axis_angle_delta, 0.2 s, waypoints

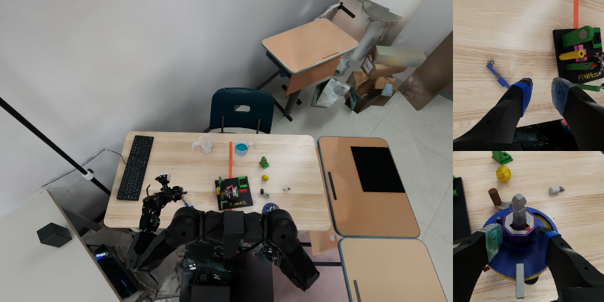R 157 -207 114, 91 -20 -37, -20 -98 4, 31. L 219 242 209, 56 -34 -75, -1 -91 41, 19. Camera -172 31 1268, 50 0 -87, 3 -100 2

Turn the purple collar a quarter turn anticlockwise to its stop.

right position: 0.0 0.1 -0.3; rotation: 0.29 0.00 0.96 0.4; gripper: 0.0
left position: 0.0 0.0 0.0; gripper: 1.9
